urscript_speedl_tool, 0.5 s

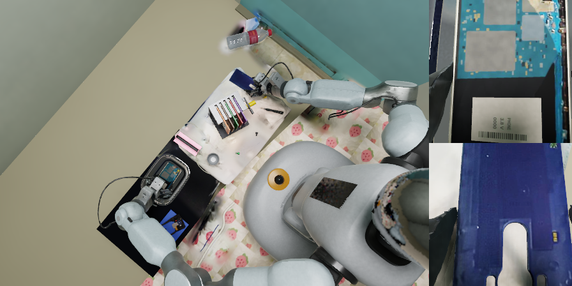R 169 1277 429, -55 76 35, 55 1 83, 74. L -235 1262 -43, 28 86 42, 82 0 -57, 77. Camera 1286, 0 99 10, 100 0 0

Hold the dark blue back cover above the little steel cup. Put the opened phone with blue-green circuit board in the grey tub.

speedl(in_tool([0.000, 0.000, 0.000, 0.00, 0.00, 0.00]), a=5) # right
rq_move(163) # right
speedl(in_tool([-0.004, 0.000, 0.005, 0.01, 0.00, 0.00]), a=5) # left
rq_move(1) # left
